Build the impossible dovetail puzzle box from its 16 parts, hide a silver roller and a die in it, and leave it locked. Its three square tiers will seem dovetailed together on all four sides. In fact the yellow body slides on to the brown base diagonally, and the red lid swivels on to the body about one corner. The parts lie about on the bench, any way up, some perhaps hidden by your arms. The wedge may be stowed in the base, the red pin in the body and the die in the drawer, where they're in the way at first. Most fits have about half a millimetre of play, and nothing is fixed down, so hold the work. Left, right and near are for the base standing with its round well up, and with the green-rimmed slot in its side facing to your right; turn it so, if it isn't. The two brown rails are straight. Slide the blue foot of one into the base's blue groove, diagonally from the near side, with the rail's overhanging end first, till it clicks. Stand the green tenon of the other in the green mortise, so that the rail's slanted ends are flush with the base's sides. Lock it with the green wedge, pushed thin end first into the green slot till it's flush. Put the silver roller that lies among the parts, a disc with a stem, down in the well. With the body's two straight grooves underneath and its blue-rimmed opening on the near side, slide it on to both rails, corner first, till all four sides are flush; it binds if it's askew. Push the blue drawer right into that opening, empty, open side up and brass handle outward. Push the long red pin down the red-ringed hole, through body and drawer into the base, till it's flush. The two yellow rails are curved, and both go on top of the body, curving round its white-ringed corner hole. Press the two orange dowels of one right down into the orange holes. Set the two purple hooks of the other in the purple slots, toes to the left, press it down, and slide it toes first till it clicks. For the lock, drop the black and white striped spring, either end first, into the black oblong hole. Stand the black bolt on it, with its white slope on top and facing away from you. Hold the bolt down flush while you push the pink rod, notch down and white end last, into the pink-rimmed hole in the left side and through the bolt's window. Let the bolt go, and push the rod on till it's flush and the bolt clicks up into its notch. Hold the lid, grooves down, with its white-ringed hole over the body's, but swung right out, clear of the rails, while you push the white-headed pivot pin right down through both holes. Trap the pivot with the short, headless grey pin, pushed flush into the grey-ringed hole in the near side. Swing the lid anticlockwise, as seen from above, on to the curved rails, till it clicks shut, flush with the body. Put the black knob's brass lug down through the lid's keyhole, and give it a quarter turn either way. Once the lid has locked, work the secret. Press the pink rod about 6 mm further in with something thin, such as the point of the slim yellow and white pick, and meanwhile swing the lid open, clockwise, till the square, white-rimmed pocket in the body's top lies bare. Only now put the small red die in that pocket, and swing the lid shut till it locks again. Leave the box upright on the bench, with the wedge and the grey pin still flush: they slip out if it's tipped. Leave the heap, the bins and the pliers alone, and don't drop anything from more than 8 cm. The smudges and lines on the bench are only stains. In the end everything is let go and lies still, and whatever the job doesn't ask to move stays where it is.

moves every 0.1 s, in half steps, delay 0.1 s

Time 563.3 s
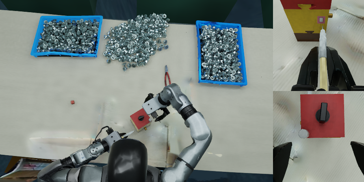C572 R516757308458587474450502586081e556708279 L490773286575549544551500414010e417736244

R494496501
R496496502
R496496502
R496498500
R496498500
R496498500
R496498500
R496496502
R496498500
R496498500
R498498500
hold
R490512499
R482524496
R484524495
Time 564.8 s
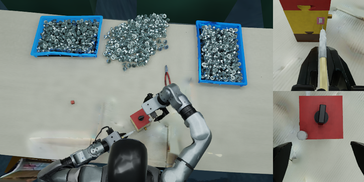C572 R514758308457587474450501586081e556708279 L490772286575549544551500414010e417736243

R492520495
R496514496
R496514496
R496514496
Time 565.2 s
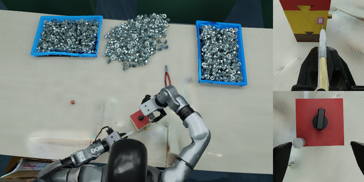C572 R512760308457586474450501586081e555709280 L490772286575549544551500414010e417736243

R496518494
R494520495e494496502
R494518495e494494502
R494516495
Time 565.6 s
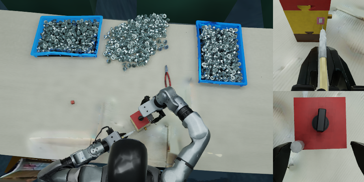C572 R512763307458587475450501586081e555710280 L490772286575549544551500414010e417736243

R491514493
R492514495
R491516493
R494514495
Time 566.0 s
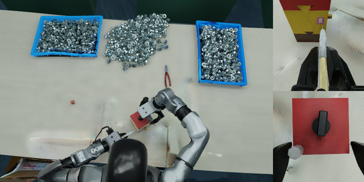C572 R510765307458587474449501586081e554709280 L490772286575549544551500414010e417736243

R496510496
R498506498
R500506498
R502506498
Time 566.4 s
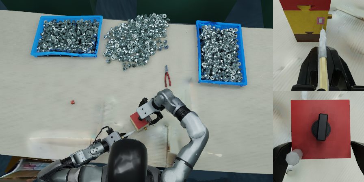C572 R509766306457587474449501586081e554710281 L490772286575549544551500414010e417736243

R502504498
R502504498
R502504500
R502504500
R502504500
hold
R502504500
R502504500
R502504500
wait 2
R498502498500500502500
R498502498
R498500498500498502460
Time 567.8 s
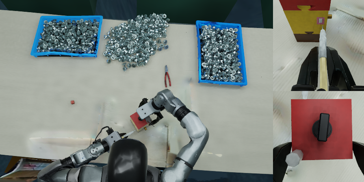C572 R510766306458587474449501586081e554710281 L490772286575549544551500414010e417736243

R498498498502498502460
R498498498502498502460
R498498498500498500460
R498498500500498500460
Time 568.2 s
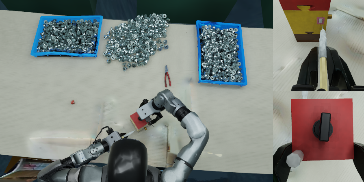C572 R510766306457587474449501586073e554710281 L490772286575549544551500414010e417736243

hold
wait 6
L502500504
L504500506
L505500508
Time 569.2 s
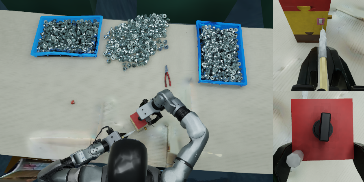C572 R509766306458587474449501586073e554710281 L491772287576548544550500414010e417737244

L503502508500502500490
L501502506
L500504504
hold
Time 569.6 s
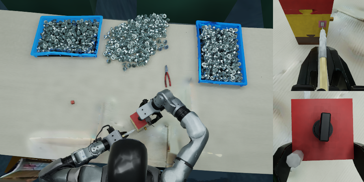C572 R509766306458587474449501586073e554710281 L491772288576548544550501413010e418738245

hold
hold
hold
L502502502500498502490
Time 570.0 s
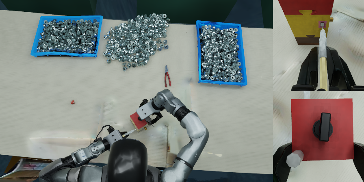C572 R509766306458587474449501586073e554710281 L491772288576548544550501413010e418738245

L504502504
L508500503
L508498503
L510498503500498500490
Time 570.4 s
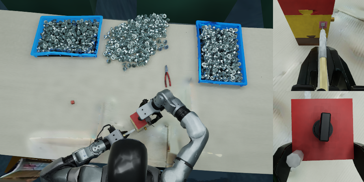C572 R509766306458587474449500586073e554710281 L492772289575548545550501414010e419739245

L510498503
L508498501
L504498500
L504496500
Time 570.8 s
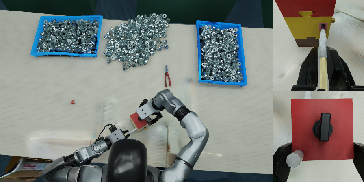C572 R509766306458587474449500586073e554710281 L493773289574549545551502414010e420741246

L504496500
L504496500
L504496500
L504496500
L502496500
R502502502500512500490 L502496500
R502504504500526500490 L502496500
R505504508500536500490 L502496500
R505504508500538502490 L502496500
